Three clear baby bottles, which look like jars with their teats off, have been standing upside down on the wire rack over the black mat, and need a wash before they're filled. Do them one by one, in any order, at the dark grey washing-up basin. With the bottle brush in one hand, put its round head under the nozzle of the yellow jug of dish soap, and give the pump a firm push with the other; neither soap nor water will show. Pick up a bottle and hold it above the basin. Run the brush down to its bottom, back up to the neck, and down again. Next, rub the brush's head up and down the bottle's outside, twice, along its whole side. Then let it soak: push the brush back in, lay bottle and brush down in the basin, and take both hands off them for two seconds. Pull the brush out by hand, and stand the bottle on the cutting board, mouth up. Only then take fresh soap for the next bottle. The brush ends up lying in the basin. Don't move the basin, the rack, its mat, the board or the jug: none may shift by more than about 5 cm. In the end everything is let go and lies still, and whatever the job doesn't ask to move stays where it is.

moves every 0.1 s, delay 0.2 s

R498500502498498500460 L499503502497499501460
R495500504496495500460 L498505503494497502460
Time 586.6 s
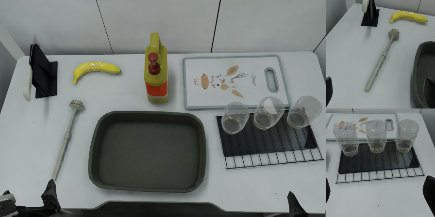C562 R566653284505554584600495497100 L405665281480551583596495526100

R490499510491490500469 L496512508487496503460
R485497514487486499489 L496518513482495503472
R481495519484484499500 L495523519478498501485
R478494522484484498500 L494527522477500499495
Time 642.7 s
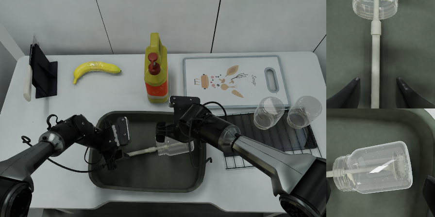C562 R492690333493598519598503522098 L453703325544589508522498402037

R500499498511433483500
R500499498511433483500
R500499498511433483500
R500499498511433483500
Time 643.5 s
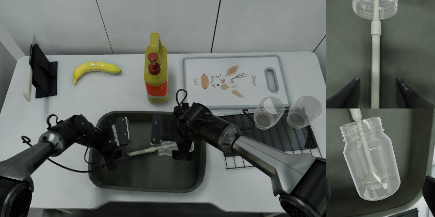C562 R492692322489595529487470595098 L453703325544589508522498402037

hold
R500499498
hold
hold
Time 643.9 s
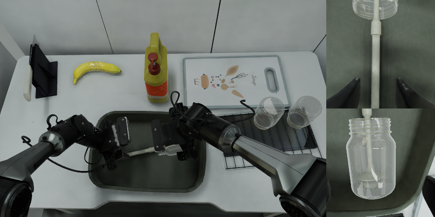C562 R492692321489595529481470593098 L453703325544589508522498402037

hold
R500502499500500497500 L499504501499500500500
R499506499499501495500 L499508502497501499500
R497514500499502489500 L499516504495501498500
R496523501498503483500 L499524504492502497500
R497533502498504480500 L501524503493501497500
R500538503499504481500 L503521502495501498500
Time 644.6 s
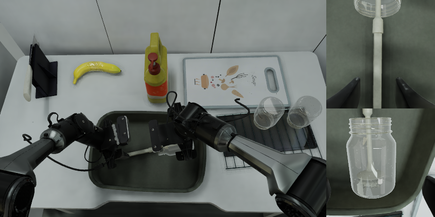C562 R491695322497596528479472594098 L453707326545589504521494402037

R503538504500503487500 L505518500498500498500
R504537505500502492500 L506517501
R503530506500501497500 L506518501
R502525505 L505520499
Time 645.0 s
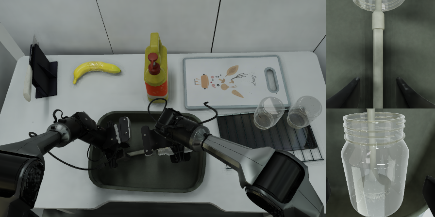C562 R492705323512596527477477595098 L454712327547588500520489403037

R502521504 L505519497
R504519503 L504517496
R505516502500501498460 L502512496498500501463
R505512501500501498460 L501509496498500501463
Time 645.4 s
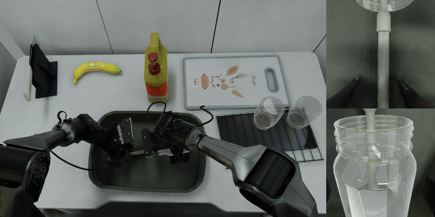C562 R491711324513595527477476594098 L456716328548588502521490403037

R504510501500501498469 L500507496499500501478
R504509500500501498478 L500506496499500501486
R504509500500501499478 L499506496499500501486
R504509500500501499478 L499506496499500501486
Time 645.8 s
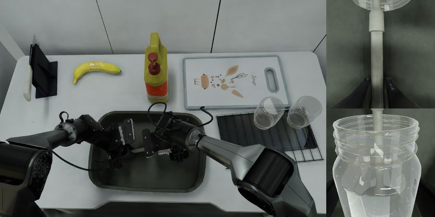C562 R491712324513595527477476594077 L456717328547588501521490403015

R504505500 L499501497
R504501499 L499497497
R504494499 L499487497
R504486499 L499478497
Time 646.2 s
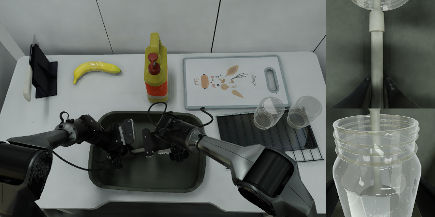C562 R491712324513595528477476594077 L456717328547588501521490403015

R504484499 L500476497
R502481500 L501478499
R499483502 L502486500
R498487502 L502491500
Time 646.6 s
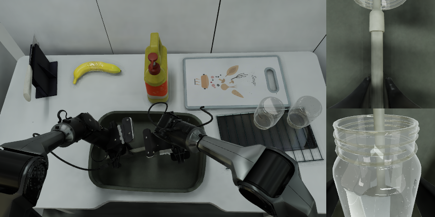C562 R493710324516595527477477595077 L455712327546589500521489403015

R498490502 L502493500
R498491501 L501494501
R498491501 L501494501
R498491501 L501495501
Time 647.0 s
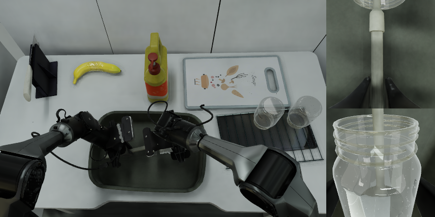C562 R493709324515595527477477595077 L455711327546589500521489403015

R498492501 L501496501
R498495501 L501497501
R499498500
hold
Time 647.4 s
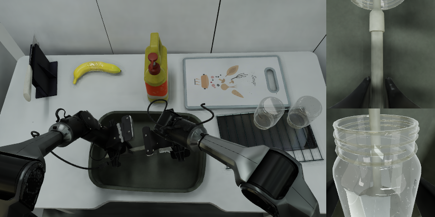C562 R492707324514595528477476594077 L456710327546589500521489403015

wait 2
R501494500502500500490 L500492500
R501488500504500501490 L499484501500500502490
R502477501509500503490 L494468500501500504490
R504470501513500503490 L489457498503500506490
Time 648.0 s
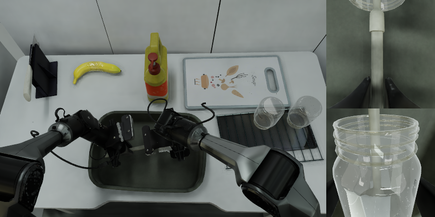C562 R492705324513595529478475594077 L456708327546589501521490403015

R509474501514500503490 L480463495504500505490
R510479503514499503490 L473473492504499504490
R514487504513499502490 L467485492504499503490
R516491505512499502490 L463491491505499502490
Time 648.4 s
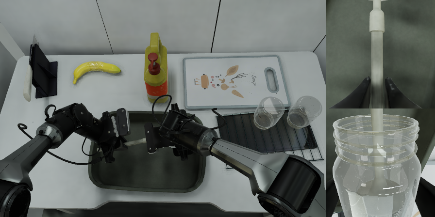C562 R495696325511591540480462590077 L451694327542591505521496402015

R516493505511499502490 L469494491505500502490
R517494505511499502490 L477495492505501502490
R515493508510501505490 L482495494505501502490
R513492510509502508490 L484495495505500501490
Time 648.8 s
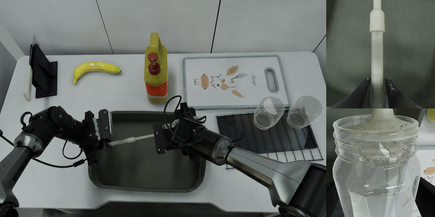C562 R501693327509586551481451585077 L441690325540591511521503402015

R508490515507505515490 L488495500505498502490
R504489519505507519490 L492495505506497504490
R501488521504509522490 L492490515509493506490
R499489520503509524490 L490485526513489508490
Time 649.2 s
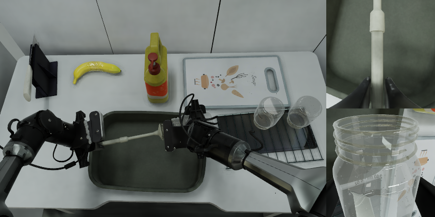C562 R504689331501582558492442581077 L437687325538591517522509403015

R498489519503509525490 L489479535516486508490
R498488519503509525490 L488475540518485507490
R498488520503510525490 L490477540516486505490
R498488521503510525490 L492481540514488503490
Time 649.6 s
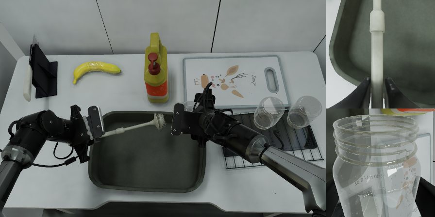C562 R504683339488578562515440578077 L434681332528591532532523408015

R498489522504510525490 L495487534510492501490
R498488523504510525490 L497494528506495500490
R498489525504510525490 L498499519503498500490
R499490526504510525490 L499501512
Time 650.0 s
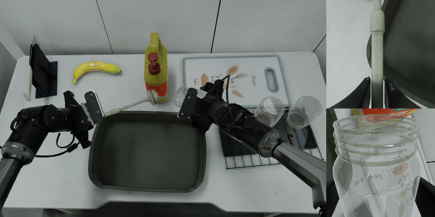C562 R505677348477570567539443573077 L432675341522587544539534414015

R499493527504510525490 L498501509
R499497528504510525490 L498501508
R500502529504510524490 L499501508
R501503530504510524490 L499501507
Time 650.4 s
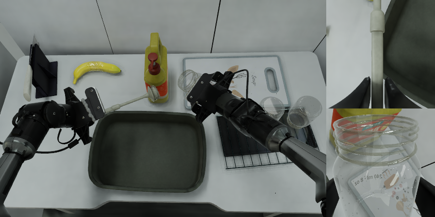C562 R506670358468559575561452563077 L432675342522587544539534414015

R501504532504511524490 L499500506
R501505533505511524490 L499500504
R501505534506511524490 L500500502
R502503536507511525490
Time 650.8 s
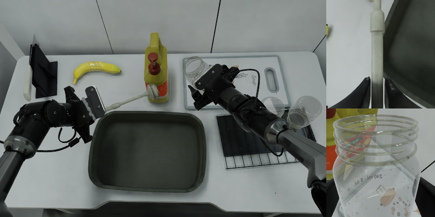C562 R508669368465547581578467553077 L432675343521586546540535415015

R502502537509511524490
R503501538511511524490
R503510536511510522490
R503519533510509519490
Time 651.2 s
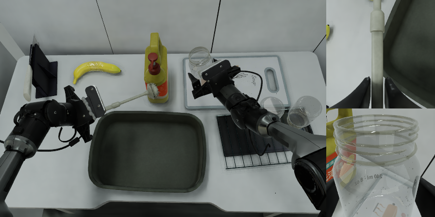C562 R510671380466532588590483540077 L432675344521586546540535415015

R501528524508506513490
R500531515505503508490
R500524508504501505490
R499520505503501503490
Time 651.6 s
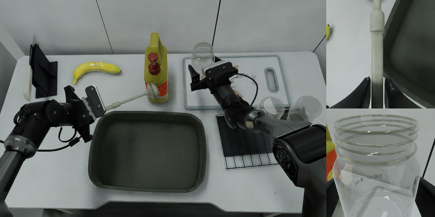C562 R512679388470522593595494532077 L432675344521586546540535415015

R499516504503500502490
R498514504503500502490
R498513503503500502490
R498511503503500502490
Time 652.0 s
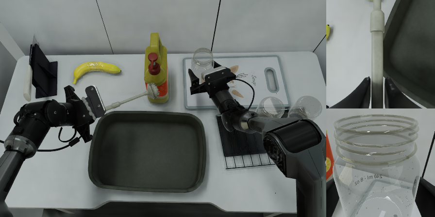C562 R512686389470521593595495531077 L432675344521586546540535415015

R499507502
R499506502
R499506502
R498507502
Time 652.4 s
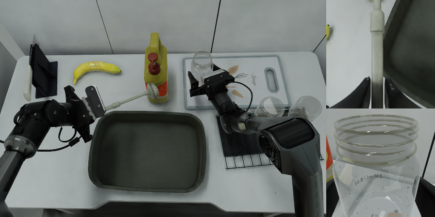C562 R512689390471520593595495531077 L432675344521586546540535415015

R498508501
R498505501
R499502501
hold
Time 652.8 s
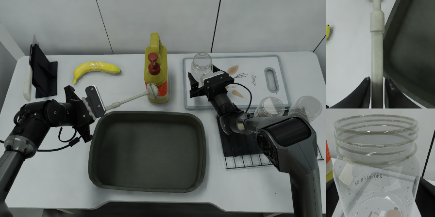C562 R512692390471520593595495531077 L432675344521586546540535415015

R499498501
R498499500
R498499500
hold
hold
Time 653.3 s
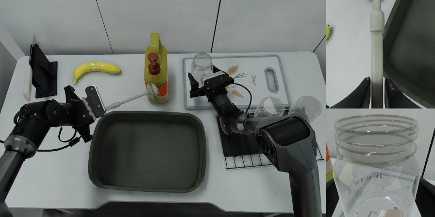C562 R512692390471519594595496531077 L432675344521586546540535415015

hold
hold
hold
R499503500
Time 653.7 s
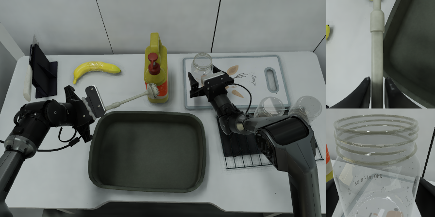C562 R512692390471518594595496530077 L432675344521586546540535415015

R499507500
R499511499
R500514499499500499490
R500514499
R500512499
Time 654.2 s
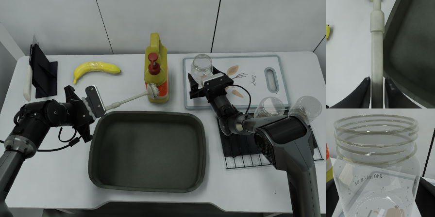C562 R512695390471518594595496530077 L432675344521586546540535415015

R500507500500500500523
R500503500500500500523
R500500500500500500518
hold
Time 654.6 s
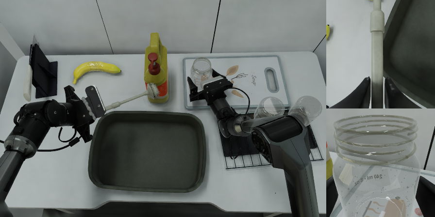C562 R512697390471518594595496530096 L432675344521586546540535415015

R500497499
R500492498
R501479498
R502467497
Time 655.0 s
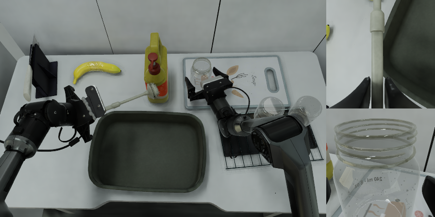C562 R512697390471518594595496530098 L432675344521586546540535415015

R502461495
R503461494
R502464493497500498500
R502465493496500498500
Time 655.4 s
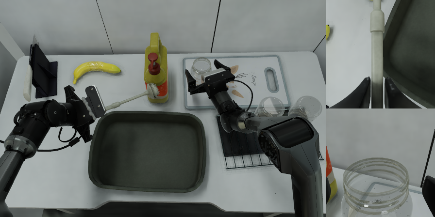C562 R512685391471516594595496530098 L432675344521586546540535415015

R496467492494498497460
R491468490492497497460
R482469488489496496460
R476468487489494495460
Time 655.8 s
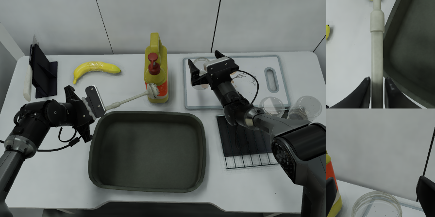C562 R512671390470519593595496531066 L432675344521586546540535415015

R473467486488493495460
R473469486488494495462
R473470486488494494478
R473470485489494494495
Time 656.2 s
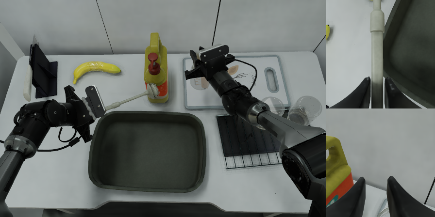C562 R504659387465530589593497538004 L432675344521586546540535415015

R474470485489494494500
R475469485489494494500
R474470484489494494500 L499500502
R473471483489494493500 L499500504
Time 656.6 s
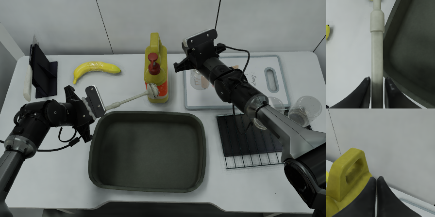C562 R495649385462541583590495544000 L432675344521586546540535415015

R469478482487494492500 L499500507501500499490
R465488481486494491500 L498500509
R464507481484494489500 L498499512
R465520481484494489500 L498498513502499498490
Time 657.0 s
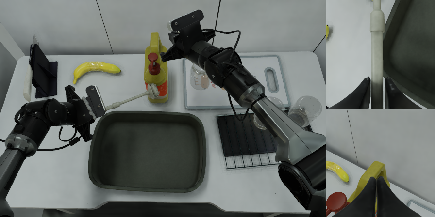C562 R484637382459551576586495550000 L432676345522586545539535415015

R477522486488495491500 L498498510
R486524489491497493500 L498498509
R491524492493498494500 L498498508
R494524493494499496500 L499498507
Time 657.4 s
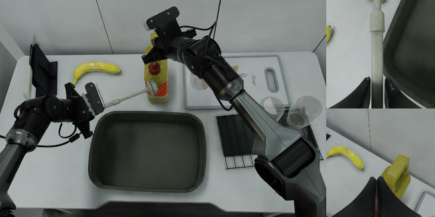C562 R475642378460563567583495555000 L431676347523586546540534415015

R496524494495499496500 L499497505
R498520495496499497500 L499497504
R499520496497499497500 L499497504
R499520496497499497500 L499498504
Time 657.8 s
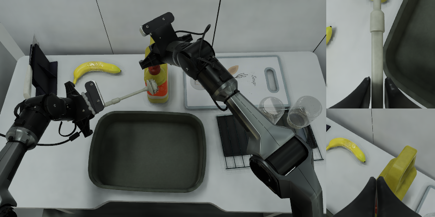C562 R473647378461566564583495556000 L431676348523586546540535415015

R499519496497499497500 L500498503
R499517496498499498500
R499517496498499498500
R500517496498500498500
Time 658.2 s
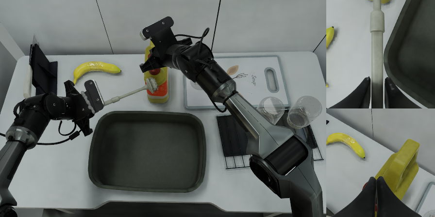C562 R473650378461567563583495556000 L431676349523585547540535416015

R500516496497500497500
R501516495496499497500
R501516494496499497500
R501516494496499497500
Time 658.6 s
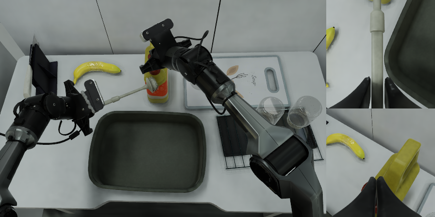C562 R473651378461566564583495556000 L431676349523585547540535416015

R501516494496499497500
R502516494496500497500
R502516494496500496500
R502515494495500497500
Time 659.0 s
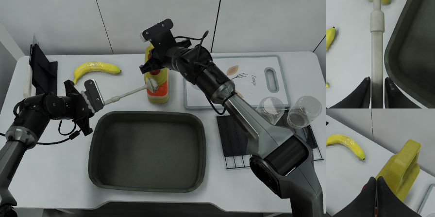C562 R473651378461566564583495556000 L431676349523585547540535416015

R501514494496499496500
R501513495496499497500
R501512496496500497500
R501512496497500497500
R501511497497500497500
R500511497497500498500
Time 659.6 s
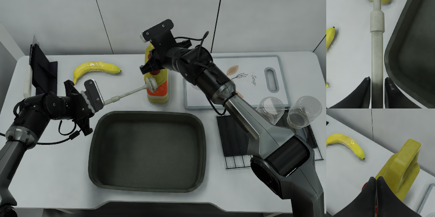C562 R473651378461566564583495556000 L431676349523585547541535416015

R500511497497500498500
R500511497497500498500
R504542495492500493500
R512598487482500486500
R518623480478500482500
R517608481480500483500
R517595482480501484500
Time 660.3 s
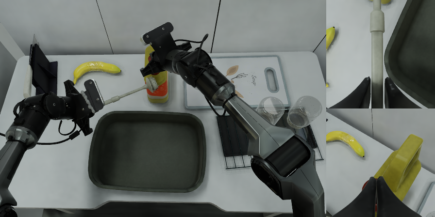C562 R473656377461566564582494556000 L431676349523585547541535416015

R518590481479501484500
R518589481479501483500
R518589481479501483500
R518589481479501483500
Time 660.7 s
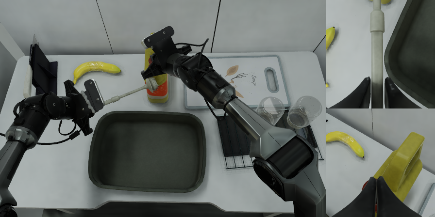C562 R473656377460564565582494556000 L431676349523585547541535416015

R518588481479501483500
R517588481479501483500
R518588481479501483500
R515577484481501485500
R509548490485500488500
R504511496490500493500
R500480499496500497500
R499461499500500500500
R499463499502500502500
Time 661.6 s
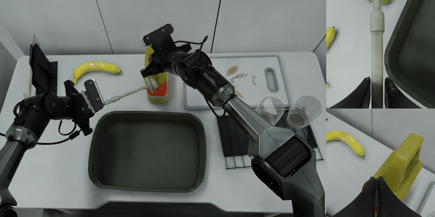C562 R473652377461567564583494556000 L431676349523585547541535416015

R498471500503499503500
R496473504505499505500
R495473505506500506500
R496473506507500506500
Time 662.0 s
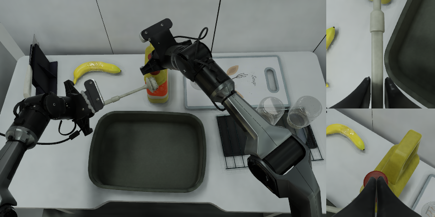C562 R474652376464572559582494557000 L431676349523585547541535416015

R496473506507500506500
R496473506507500506500
R496475506507500505500
R497481505505500504500
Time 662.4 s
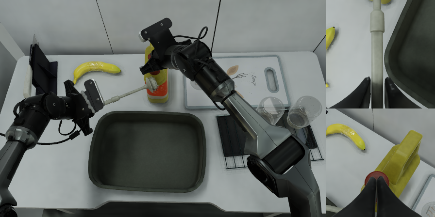C562 R473650376464571560582494557000 L431676349523585547541535416015

R499488502503500503500
R500495501
R501498500
hold
